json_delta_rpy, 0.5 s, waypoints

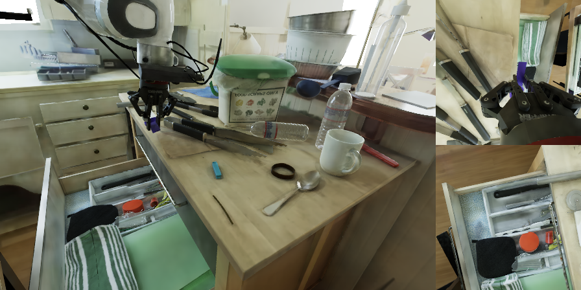R 498 -108 55, -13 2 -99, -95 27 13, 23. Camera 197 -636 312, 66 59 -48, 68 -73 4

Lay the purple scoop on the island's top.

{"arm": {"position": {"x": 31.5, "y": -22.5, "z": -18.9}, "rotation": {"roll": 0.7, "pitch": -1.2, "yaw": -0.2}, "grip": 0.00}}
